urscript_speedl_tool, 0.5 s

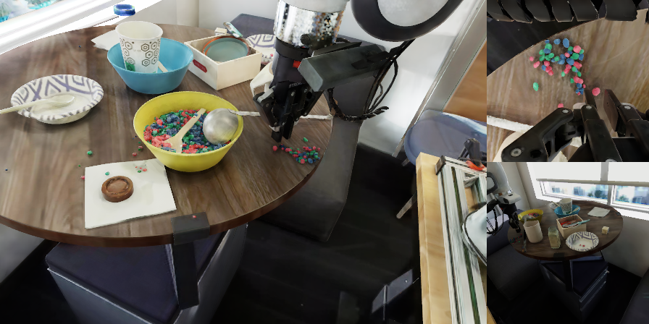R 102 339 458, 1 100 -2, -83 -1 -55, 15. Camera 382, 7 67 74, 100 -10 0

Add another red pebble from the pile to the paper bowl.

speedl(in_tool([0.002, 0.001, 0.016, 0.01, 0.01, 0.02]), a=5)
rq_move(209)
